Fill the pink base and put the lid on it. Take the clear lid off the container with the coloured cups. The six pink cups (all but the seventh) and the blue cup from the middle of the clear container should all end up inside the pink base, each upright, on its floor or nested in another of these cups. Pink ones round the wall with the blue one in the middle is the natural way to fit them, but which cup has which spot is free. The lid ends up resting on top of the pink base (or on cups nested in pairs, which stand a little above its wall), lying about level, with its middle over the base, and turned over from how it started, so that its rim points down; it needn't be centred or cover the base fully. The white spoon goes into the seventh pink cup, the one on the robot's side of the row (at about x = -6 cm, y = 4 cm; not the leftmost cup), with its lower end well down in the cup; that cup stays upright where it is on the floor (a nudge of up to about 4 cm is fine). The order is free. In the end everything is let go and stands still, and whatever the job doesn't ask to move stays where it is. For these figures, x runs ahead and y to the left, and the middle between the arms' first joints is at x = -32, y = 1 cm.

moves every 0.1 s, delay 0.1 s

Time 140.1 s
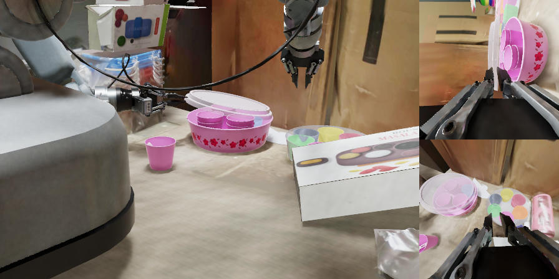C519 R555562517516576562597500475019e536456393 L485581561597504523496600499009e366499553

L497515501
L497513501
L497513500
L497513500
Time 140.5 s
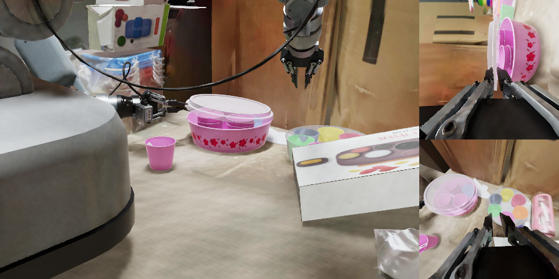C519 R555562518516576562597500475019e536456393 L485586561597504523496600499009e369502550

L497512501
L497511501
L497512500
L496513500
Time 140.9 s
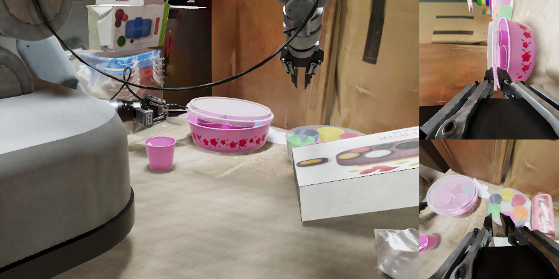C519 R555562518516576562597500475019e536456393 L486588562597504523496600500009e371504548

L496511500
L496508500
L496507499
L496506499
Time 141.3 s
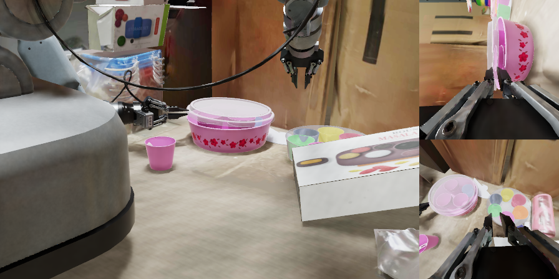C519 R555562518516576562597500475019e536456393 L486589562597504523496600500009e372505547

L496506499
L496505499
L497504499
L498503500
L499502500
